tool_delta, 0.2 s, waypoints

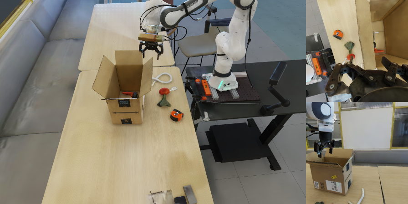R -17 727 1023, -4 97 -22, -98 0 19, 88. Camera 1104, 0 74 67, 100 0 0

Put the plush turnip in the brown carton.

R468434515495496502500
